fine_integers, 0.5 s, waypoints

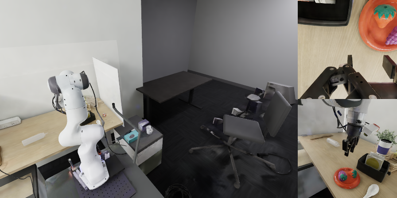R 519 -48 115, 0 7 -100, -97 -26 -1, 55. Camera -762 91 958, 68 -56 -48, -64 -77 0
51866,-4829,11500,-24497,18788,721,5491

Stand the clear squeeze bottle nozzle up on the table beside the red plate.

59246,14763,13032,-22251,18834,3460,5526
